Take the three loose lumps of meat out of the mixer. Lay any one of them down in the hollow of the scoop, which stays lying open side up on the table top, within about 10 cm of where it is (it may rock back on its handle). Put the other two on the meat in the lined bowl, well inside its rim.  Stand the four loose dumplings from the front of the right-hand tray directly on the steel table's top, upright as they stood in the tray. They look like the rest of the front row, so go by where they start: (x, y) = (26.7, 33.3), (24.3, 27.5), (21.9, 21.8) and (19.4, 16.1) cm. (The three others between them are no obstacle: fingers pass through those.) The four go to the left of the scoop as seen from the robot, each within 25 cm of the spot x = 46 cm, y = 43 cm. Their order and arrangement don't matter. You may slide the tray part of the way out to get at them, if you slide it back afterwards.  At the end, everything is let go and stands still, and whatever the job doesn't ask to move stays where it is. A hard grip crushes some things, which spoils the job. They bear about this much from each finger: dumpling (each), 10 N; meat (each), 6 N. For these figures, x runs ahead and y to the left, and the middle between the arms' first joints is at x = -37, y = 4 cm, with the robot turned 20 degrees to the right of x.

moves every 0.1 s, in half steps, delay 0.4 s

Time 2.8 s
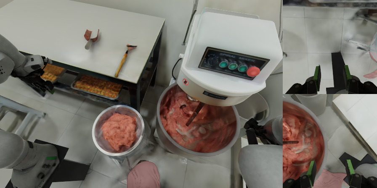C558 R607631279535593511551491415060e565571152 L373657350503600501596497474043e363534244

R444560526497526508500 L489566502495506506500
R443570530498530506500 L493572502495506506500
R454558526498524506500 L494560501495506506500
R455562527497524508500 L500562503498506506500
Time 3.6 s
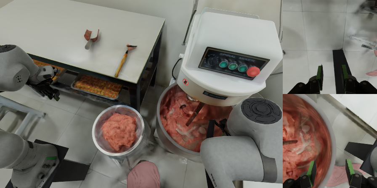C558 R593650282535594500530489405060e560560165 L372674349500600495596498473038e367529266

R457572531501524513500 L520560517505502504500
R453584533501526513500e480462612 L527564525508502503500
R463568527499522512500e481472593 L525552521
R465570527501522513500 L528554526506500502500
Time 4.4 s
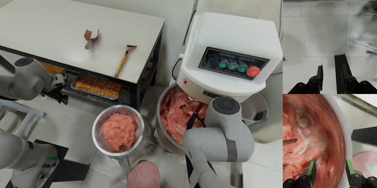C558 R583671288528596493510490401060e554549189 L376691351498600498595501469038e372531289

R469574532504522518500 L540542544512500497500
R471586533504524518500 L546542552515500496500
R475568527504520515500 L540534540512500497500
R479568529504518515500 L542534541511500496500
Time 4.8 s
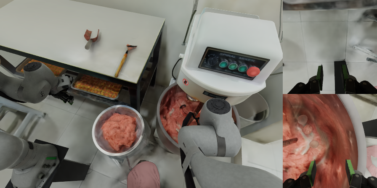C558 R581682292524597492502491400060e552546204 L381697355498600503595503469038e375535300

R481572533507518515500 L543530546514498495500
R484584535508518516500 L547528554515498493500
R493568530506512512500 L540524544512498494500
R503572532506512509500 L543524546512498494500
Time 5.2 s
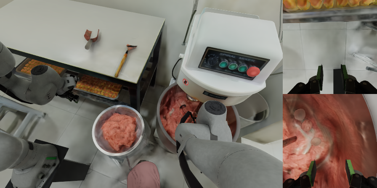C558 R578693295517598492493493400060e552546220 L387702361500600510595503469038e379539309

R511580536507512508500e449572569 L546522552515496493500
R513596539510514507500e438590574 L553522556518496493500
R519584534507510500500 L544520545513496492500
R527592535506508499500 L544520545513496492500
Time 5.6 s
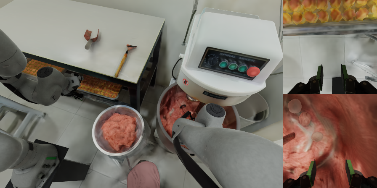C558 R574703298506600493485494401060e551549233 L392705367502599516595503469038e382543315

R524596535506510502500 L542518551513496492500
R521598535506510505500 L542514554515496493500
R521590533506510505500 L542514548514496495500
R520580530505508504500 L538514540512496494500
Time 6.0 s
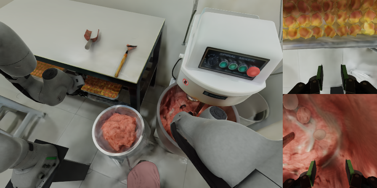C558 R574713301499600497478497402060e547556242 L399707374506597524595502469038e386547320

R517570525505506504500e468580533 L532512534509496494500
R512560521505504504500e469570525 L524508528509496494500
R511552518503504502500 L518506526508496496500
R513544517 L516504522505496496500
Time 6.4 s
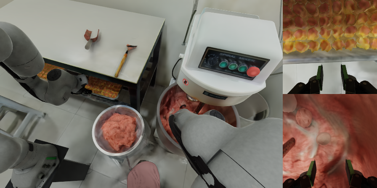C558 R576723304496600500473499404060e543565249 L403708380508595529595501469038e388551324

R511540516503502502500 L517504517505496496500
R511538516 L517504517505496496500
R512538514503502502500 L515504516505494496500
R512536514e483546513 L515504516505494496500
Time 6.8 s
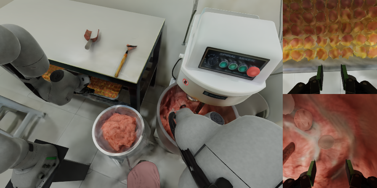C558 R577730307493600501470499405060e540573253 L407710384510594533595501469038e391554327

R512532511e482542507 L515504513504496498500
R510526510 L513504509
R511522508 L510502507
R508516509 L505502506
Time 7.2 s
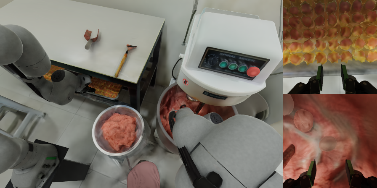C558 R577734308492600502469500405060e540576255 L408710386511593535595501469038e391555327

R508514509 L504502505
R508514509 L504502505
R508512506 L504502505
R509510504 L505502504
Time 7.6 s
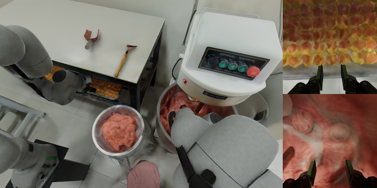C558 R578735308491600502468499405060e539578256 L409710386511593535595501469038e392556328

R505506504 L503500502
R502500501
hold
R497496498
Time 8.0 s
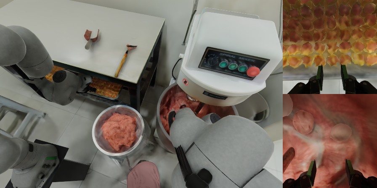C558 R578737309491600503468500405060e538580256 L409710387511593536596501470038e393556328

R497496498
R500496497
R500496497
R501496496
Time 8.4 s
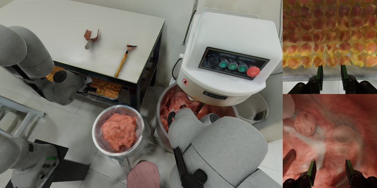C558 R579738309492600503469501405060e537582256 L410711387511592536596500471038e393557328

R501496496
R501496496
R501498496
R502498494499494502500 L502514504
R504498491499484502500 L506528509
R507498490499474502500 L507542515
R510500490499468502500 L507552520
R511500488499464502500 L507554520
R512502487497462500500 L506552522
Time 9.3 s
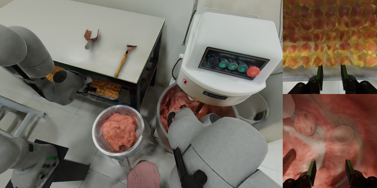C558 R579738309492600503470501405060e537582256 L410711387511592536596500471038e393557329

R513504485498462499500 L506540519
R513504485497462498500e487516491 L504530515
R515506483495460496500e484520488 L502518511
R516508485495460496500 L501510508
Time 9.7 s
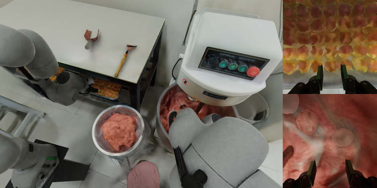C558 R580737308490599502484500401060e537582256 L411716389511593536596500471038e394562332

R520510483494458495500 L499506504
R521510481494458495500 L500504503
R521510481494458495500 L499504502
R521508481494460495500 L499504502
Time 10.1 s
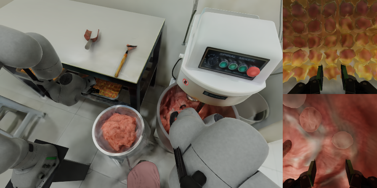C558 R581737307489599501501501400060e537582255 L411720391511593536596500471038e396566335

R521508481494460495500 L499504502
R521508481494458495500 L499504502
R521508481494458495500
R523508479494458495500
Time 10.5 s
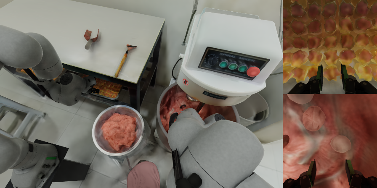C558 R582738305489599498520501402060e536584255 L411721391511593536596500471038e396566335

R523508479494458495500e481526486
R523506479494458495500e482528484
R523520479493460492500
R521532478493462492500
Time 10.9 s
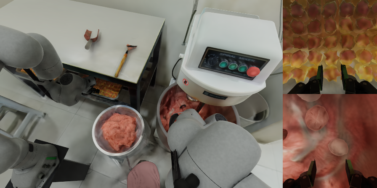C558 R584738304490599496537500407060e535585254 L411721391511592536596500471038e396567335

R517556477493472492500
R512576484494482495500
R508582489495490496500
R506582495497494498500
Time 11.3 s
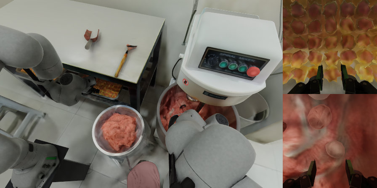C558 R585739302491599494554500416060e533587253 L411721391511592536596500471038e396567336

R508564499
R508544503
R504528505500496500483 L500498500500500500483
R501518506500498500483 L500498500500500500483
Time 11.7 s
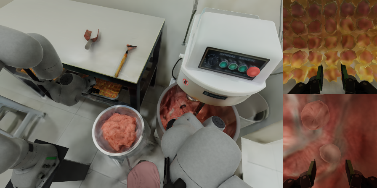C558 R585746299493599492560497420060e531593253 L411721391511592536596500471038e395567336

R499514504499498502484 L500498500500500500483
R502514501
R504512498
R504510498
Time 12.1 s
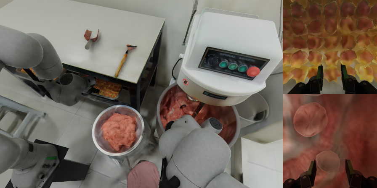C558 R586750299494599491561496421053e531599254 L411721391511592536596500471030e395567336

R504506498
R502504497
R504502495
R502500497
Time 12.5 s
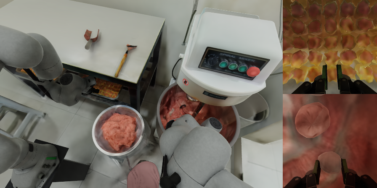C558 R586752300493599491561497421044e532599255 L411721391511592536596500471021e395567336

R502498497
R502498497
R502496497
R502496497
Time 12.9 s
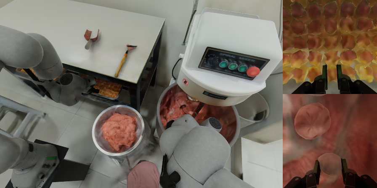C558 R586752300493599491562497421044e532600256 L411721391511592536596500471021e395567335

R502498497
R502490497 L500492500
R504484495 L500484500
R506458495503500500500 L498462499504498501500
R508434493504500501500 L498440499508498503500
R506398495506500502500e495416459 L496420492511496508500
R492368497508500506500e502386450 L497404488515494513500
R478370496505500506500 L496412482512496514500
R466388489503500510500 L496432472508498513500
R465414484499502512500 L491452471504500511500
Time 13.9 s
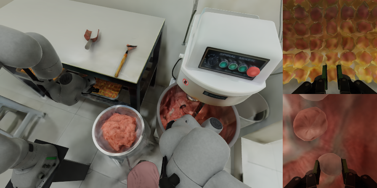C558 R589750300496600491562496421044e531599254 L411719392510592538596501473021e396565334

R472434484497504510500 L483468475500500510500
R479446487497506508500 L481474481500500510500
R484454491498506506500 L485476484500502507500
R484456491498506506500 L487478483500502507500
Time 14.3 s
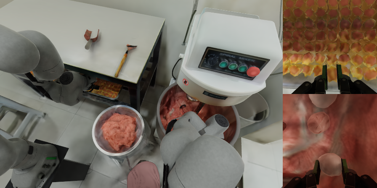C558 R589736301497600495564498423044e530590247 L413708393505589545597507477021e403559325

R483458493496504505500 L489476484500502507500
R482458491498504503500 L489476484500502507500
R482460491498504506500 L492476484498502506500
R483466490498506506500 L492478484
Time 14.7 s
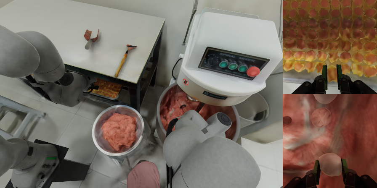C558 R588731301496600495564499423044e531584245 L412706391502589546597509478021e405557322

R486472489498506506500 L492482484
R487474491498506506500 L491482486
R487476491498506506500 L491484486
R487476491498506506500 L491484486
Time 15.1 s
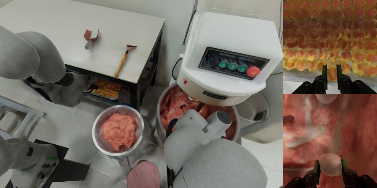C558 R587728301497600494565498424044e531582244 L411705391501588547597511478021e406557321

R486478492501504506500 L494486488
R486484495501502506500 L497488490
R490490497 L499494494
R496496499
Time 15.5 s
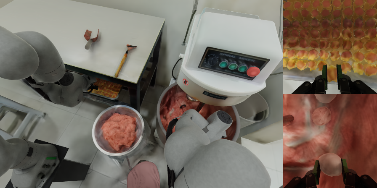C558 R587727301497600494564497423044e531580244 L411705391500588547597511478021e406556320

hold
R505504504 L499504504
R505506504 L499504504
R505506504 L499504504
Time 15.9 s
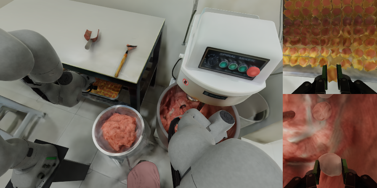C558 R585724300493600494562499422044e533576243 L410703389500589546597512477021e406554318

R505506504 L501504506
R503506502 L502504504
R503506502 L502504504
R503506502 L502504504
R503506502 L502504504
R489484502503506500500 L473506493499502502500
R472460501506512502500 L445506480496504502500
R470458500505514504500 L444506478494504501500
R456440495506518505500 L431502472494504501500
R448428489507520508500 L428496467493506500500
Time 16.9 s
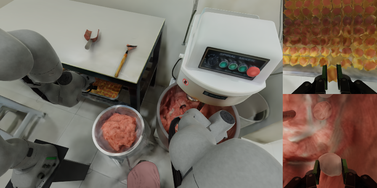C558 R585724300494600494562500422044e533575242 L410702389500589546597512477021e405553318

R441416486507524510500 L422492460493508500500
R449428482503520512500 L440486463494508498500
R447428481503522512500 L437478464495508496500
R447426481503522512500e556412447 L434474461497508498500
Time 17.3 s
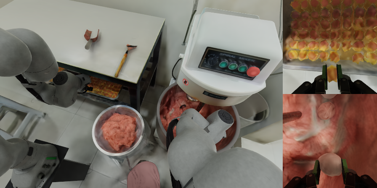C558 R582720302495600498559501419044e533573238 L401705387497590543596514477021e402553320

R445422484505524514500 L425470460497508498500
R454436481503520512500 L439472465498506496500
R452438477502518511500 L439468468498506496500
R451438479503520510500 L437462468501506496500
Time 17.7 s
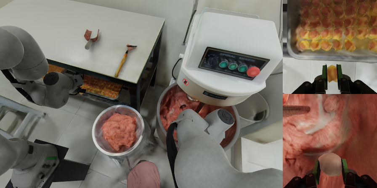C558 R575710302494600503553505415044e536564229 L389706383496592539595515474021e394552323

R446432482503522510500 L428458467501506498500
R454446481500518510500 L443462470502504497500
R451446479500518510500 L445454474504504495500
R453446480498518509500 L445448477506504495500
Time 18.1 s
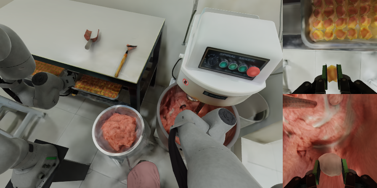C558 R568701303492599507546510412044e541556220 L378704379495593537595516473021e386549323

R449440485500518510500 L435440480508502496500
R457454484498516509500 L449446482508502496500
R446446485500516507500e537480443 L441424486512500497500
R434436489498520506500e528492429 L432404492515498496500
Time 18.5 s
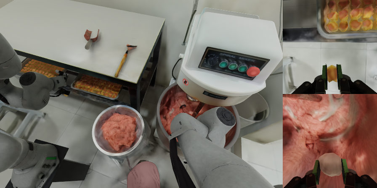C558 R561692303491599511539514409044e547549212 L366701377494593537595517472021e379546320

R414424491498520506500 L422378497520494497500
R402416498496518505500 L418360499520492497500
R410426504497516500500 L438362499517492497500
R426436510497514498500 L459370502515494496500
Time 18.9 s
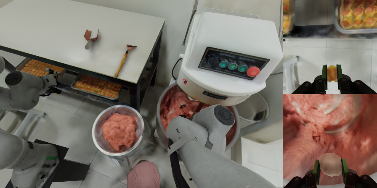C558 R552682303490598514533517407044e553546204 L355694376493591540595519474021e371542314

R440448510498512496500 L473380503512496497500
R464464508498510496500 L485412497510496497500
R463468510495510496500 L484418501508496499500
R457470508494510498500 L485416507507496498500
